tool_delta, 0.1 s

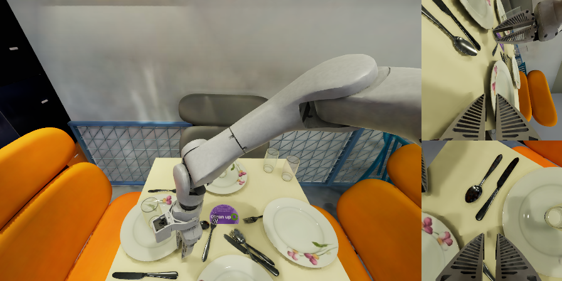R -94 633 252, -15 98 -9, -53 0 85, 25. L -101 641 48, 71 42 57, 47 -88 8, 20. Base. Camera 692, 0 58 81, 100 0 0

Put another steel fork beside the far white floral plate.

R465503486507510472501 L500500500500500500499 B500500500
